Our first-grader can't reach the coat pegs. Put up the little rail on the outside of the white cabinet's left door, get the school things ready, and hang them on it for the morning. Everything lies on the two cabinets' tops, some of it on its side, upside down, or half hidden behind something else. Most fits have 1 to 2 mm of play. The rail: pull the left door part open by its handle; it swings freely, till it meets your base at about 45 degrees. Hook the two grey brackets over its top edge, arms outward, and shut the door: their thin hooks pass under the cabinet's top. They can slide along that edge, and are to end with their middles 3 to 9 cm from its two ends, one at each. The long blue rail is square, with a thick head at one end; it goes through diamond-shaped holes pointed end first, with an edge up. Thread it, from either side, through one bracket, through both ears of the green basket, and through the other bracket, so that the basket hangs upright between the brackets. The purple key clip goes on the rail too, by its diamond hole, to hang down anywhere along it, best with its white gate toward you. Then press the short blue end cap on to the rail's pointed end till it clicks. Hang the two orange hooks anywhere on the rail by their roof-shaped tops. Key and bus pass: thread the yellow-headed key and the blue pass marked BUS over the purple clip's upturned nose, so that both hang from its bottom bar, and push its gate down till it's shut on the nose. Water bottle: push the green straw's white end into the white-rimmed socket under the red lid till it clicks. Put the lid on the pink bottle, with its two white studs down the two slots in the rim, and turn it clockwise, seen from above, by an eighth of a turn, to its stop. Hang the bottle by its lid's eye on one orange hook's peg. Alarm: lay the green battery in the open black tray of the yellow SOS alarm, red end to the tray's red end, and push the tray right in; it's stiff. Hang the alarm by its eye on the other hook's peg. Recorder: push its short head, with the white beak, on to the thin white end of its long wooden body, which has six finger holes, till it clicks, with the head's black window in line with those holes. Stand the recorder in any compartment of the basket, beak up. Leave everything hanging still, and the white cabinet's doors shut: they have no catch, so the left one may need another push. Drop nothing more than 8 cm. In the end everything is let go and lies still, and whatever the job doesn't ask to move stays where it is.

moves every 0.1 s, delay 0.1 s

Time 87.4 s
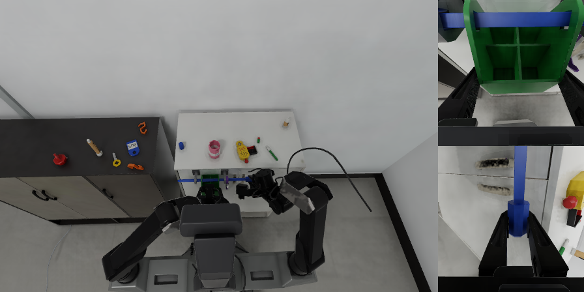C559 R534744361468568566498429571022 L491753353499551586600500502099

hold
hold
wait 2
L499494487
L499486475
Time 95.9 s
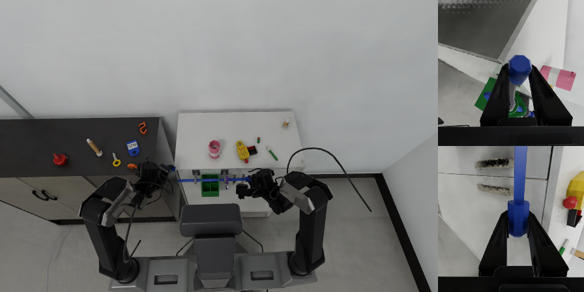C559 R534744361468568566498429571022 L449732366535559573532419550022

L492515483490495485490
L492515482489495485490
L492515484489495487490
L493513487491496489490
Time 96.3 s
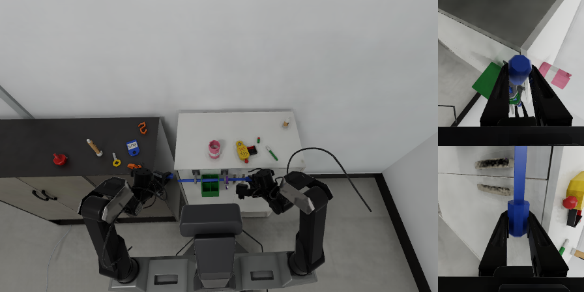C559 R534744361468568566498429571022 L447738359544560567509423563022

L495511490493497492490
L499509495495498495490
L503507499497498496490
L505506501498499497490
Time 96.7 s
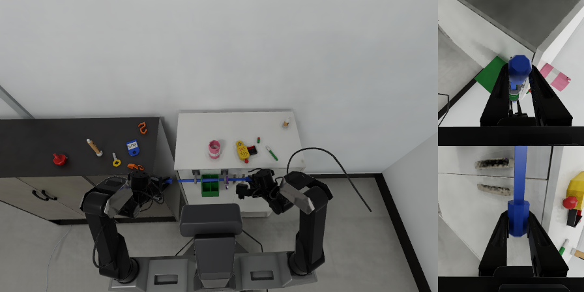C559 R534744361468568566498429571022 L447740357546560565501426567022

L505507500497500497490
L506506501497500497490
L506506502498499497490
L504503502
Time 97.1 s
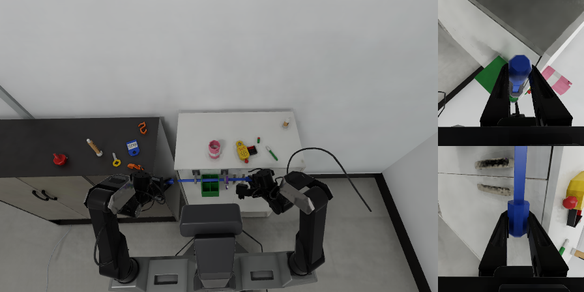C559 R534744361468568566498429571022 L449743357548561563498429570022

L502501500
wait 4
L502498500501501500490
L505497499
L507498499
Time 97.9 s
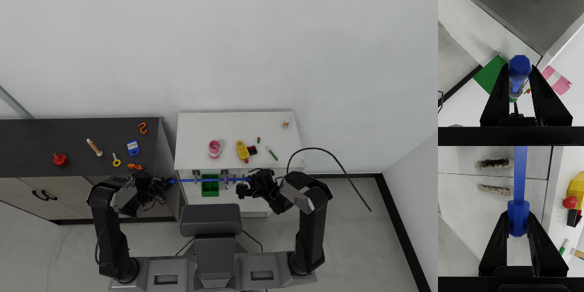C559 R534744361468568566498429571022 L450743357549560563498429570022

L508497499
L505498500
L505499501
L506500501
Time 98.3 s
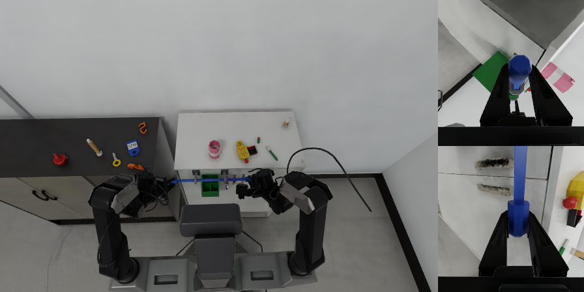C559 R534744361468568566498429571022 L452743357549560563498428570022

L506500500500501501490
L507500500
L508500500
L507500500
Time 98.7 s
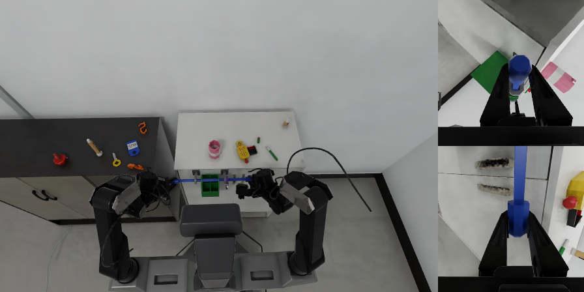C559 R534744361468568566498429571022 L454743358547561564499428569022

L508500499
L510500499
L511499499
L500500500500500500490
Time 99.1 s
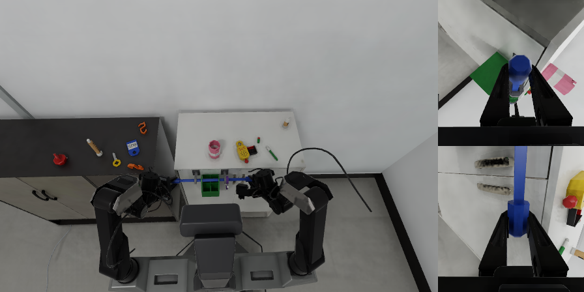C559 R535744361468568567498429571022 L455743358546561565498428570022

L500500500
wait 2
L498500500
L495499500
L493499500
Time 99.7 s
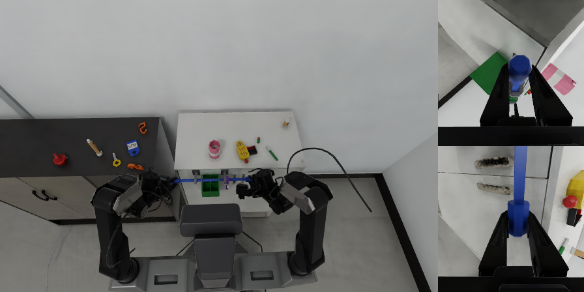C559 R535744361468568566498429571022 L454743358547561564498428570022

L493499499500501500490
L491498499501502499490
L493499499495502499490
L495500500489500500490
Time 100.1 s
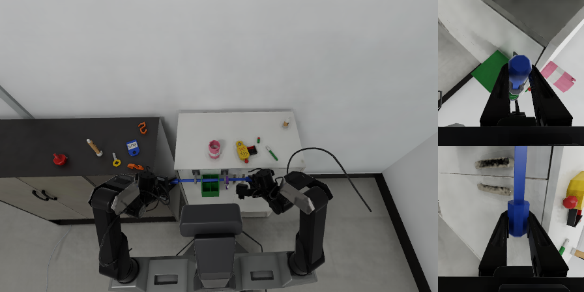C559 R535744361468568566498429571022 L452744356549564559499433574022

L498497502487500500490
L499495504487500500490
L499496504486499500490
L499497504485499500490
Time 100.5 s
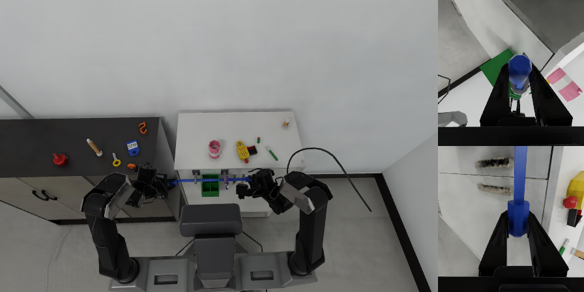C559 R535744361468568566498429571022 L452744356550573546500447585022

L499497503484499500490
L498498503483499500490
L499499503482499500490
L498500503481499500490
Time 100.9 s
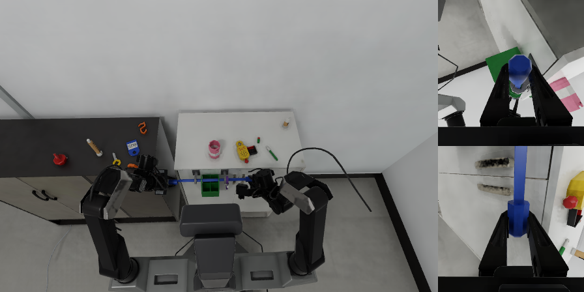C559 R535744361468568566498430571022 L452743355551582527499469595022

L498500503481499500490
L498499503482499501490
L501500503486499501490
L504500503489500500490
